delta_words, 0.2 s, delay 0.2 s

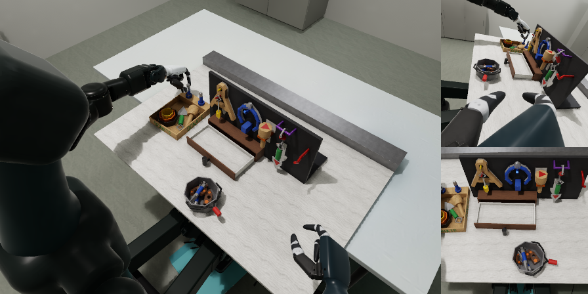R 186 685 306, -46 33 83, 80 -26 54, 24, tips -6 70 200, 0 112 197, -12 80 139, -35 88 135, -57 99 133. L -132 839 1011, 50 86 -10, 21 0 98, 13, tips -15 91 187, -7 157 172, 5 111 123, 28 117 119, 51 127 115. Camera 942, 0 77 63, 100 0 0

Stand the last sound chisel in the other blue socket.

R right 0 tipaway 0 open 5t500500500i500499500r500500500 L right 1 down 5 tipaway 0 close 13t500500500i500500500
